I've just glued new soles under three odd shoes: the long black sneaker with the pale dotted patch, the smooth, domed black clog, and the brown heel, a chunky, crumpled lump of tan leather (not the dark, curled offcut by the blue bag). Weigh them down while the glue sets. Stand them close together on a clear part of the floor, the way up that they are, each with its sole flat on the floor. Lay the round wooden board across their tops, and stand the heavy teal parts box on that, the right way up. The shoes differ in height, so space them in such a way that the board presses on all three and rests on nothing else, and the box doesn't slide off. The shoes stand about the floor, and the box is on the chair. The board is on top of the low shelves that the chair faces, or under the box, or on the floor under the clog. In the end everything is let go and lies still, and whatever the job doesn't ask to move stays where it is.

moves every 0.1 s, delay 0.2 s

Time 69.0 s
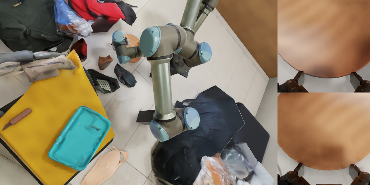C563 R652807398468594487462499593088 L599806377528595512536501407088

R497499498 L504500501
R497499498 L504501500
R497499498 L504501500
R497499498 L504501500
R497499498 L504501500
R497499498 L504500500
R494493499499498504500 L503493497500499499500
R492486499498496507500 L502486494501496500500
R489481499498494509500 L501480491501495501500
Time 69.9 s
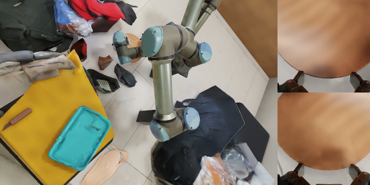C563 R652805398466593486461499592088 L599804377527595512538501407088

R489482498498494508500 L501481490501494501500
R489483497499493507500 L501482489501494501500
R489483497499493506500 L502483487502493500500
R488484495499492506500 L502484484502493500500
R487484494499491505500 L502484483502492499500
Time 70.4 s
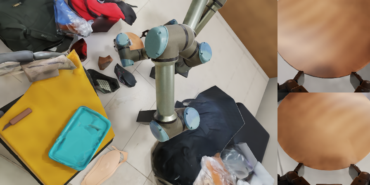C563 R648797399458589481452496587088 L599795372524596517547504412088

R486485493499491505500 L502485482502491499500
R486485492499491505500 L502485481503491499500
R487488492499492504500 L502488483503492499500
R488489492500493504500 L502490485503494499500
R489491493500493503500 L502492487502494499500
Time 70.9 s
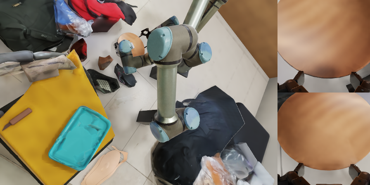C563 R643791397455586474440493579088 L599788363521595524559507420088

R489492492500494503500 L502493487502494500500
R488493492500493502500 L502494486502494500500
R489494492500495502500 L501495488502495500500
R488494491500494502500 L500495488502495500500
R488494491500495502500 L500495488502495500500
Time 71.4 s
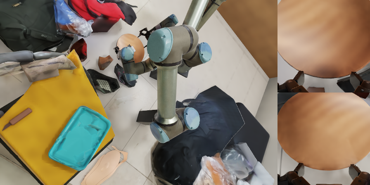C563 R640788395456585471433490573088 L598785357518594528566509425088

R488494491500494502500 L500496488502495500500
R489495491500495502500 L500497489502496500500
R489496491500495502500 L500498489501496500500
R490496491500496501500 L500498489501496500500
R491496492500496501500 L501498491501496500500
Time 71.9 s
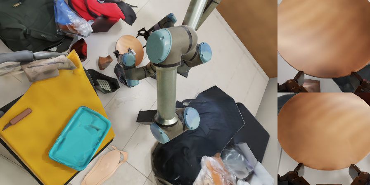C563 R636787392457584468427488567088 L598784351515594532571512431088

R492496492500497501500 L500498492502497500500
R492497492500497501500 L500499493501498500500
R492497492500497501500 L500499493501498500500
R493497493 L501500494501498500500
R493497493500498501500 L501499495501498500500
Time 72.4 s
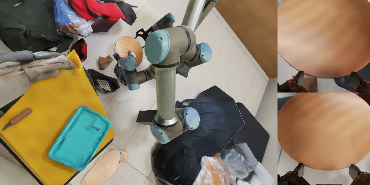C563 R633786390458585467424487563088 L597783347513593533575513435088

R494497493500498501500 L501500496501498500500
R494497494 L501500496
R495497494499498501500 L501499497
R495498494 L501500497501499500500
R495498494 L501500497
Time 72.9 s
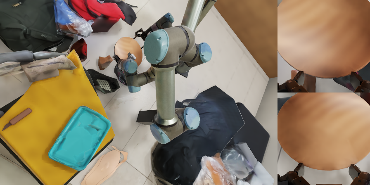C563 R631785389459585467422486561088 L597782345511593535577514438088

R495499494499499501500 L501500498
R495498494 L501500498500499499500
R496498494 L502500498
R496498495499499501500 L502500498
R496498494 L501499499
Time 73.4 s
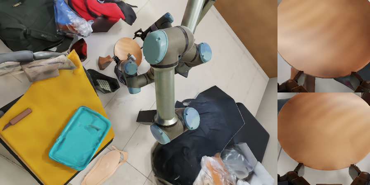C563 R630785388459585466421485559088 L596782343510593535578514439088

R495498494499498501500 L501499498501500500500
R496499495 L501499499
R496499495 L502499499501499500500
R496499495 L502500499
R496498494500499501500 L501500498
